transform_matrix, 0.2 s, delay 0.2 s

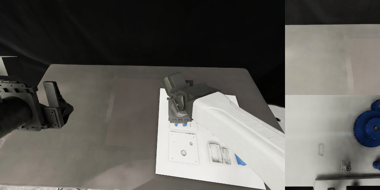R 380 -134 41, 30 -16 -94, -8 -99 14, 7. L 344 243 236, 78 -3 -62, -3 -100 1, 74. Camera 212 8 533, 52 1 -85, 1 -100 0
right matrix: 0.952 -0.083 0.296 0.380 -0.037 -0.987 -0.157 -0.134 0.305 0.139 -0.942 0.041; gripper: 0.007
left matrix: 0.623 -0.028 0.782 0.344 -0.013 -1.000 -0.026 0.243 0.782 0.006 -0.623 0.236; gripper: 0.074

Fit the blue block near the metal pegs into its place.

right matrix: 0.945 -0.096 0.313 0.381 -0.047 -0.986 -0.160 -0.135 0.324 0.137 -0.936 0.048; gripper: 0.000
left matrix: 0.624 -0.029 0.781 0.344 -0.013 -1.000 -0.026 0.243 0.781 0.006 -0.624 0.236
